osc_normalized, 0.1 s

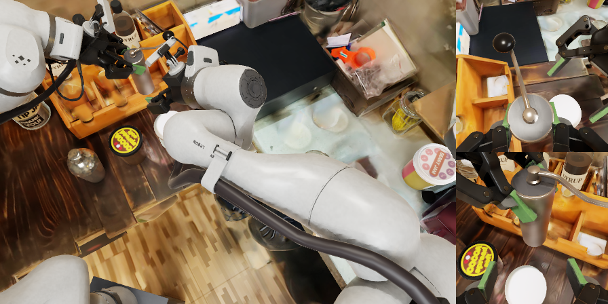R 559 293 352, 25 74 -63, 94 -33 -2, 90. L 592 356 396, 41 -59 -70, -82 -58 0, 46. Camera 144 0 1051, 38 10 -92, 26 -97 0

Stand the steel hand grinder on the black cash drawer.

[0.039, -0.013, 0.037, 0.042, -0.016, 0.050, -1.00, 0.000, 0.000, 0.000, 0.000, 0.000, 0.000, 0.88]
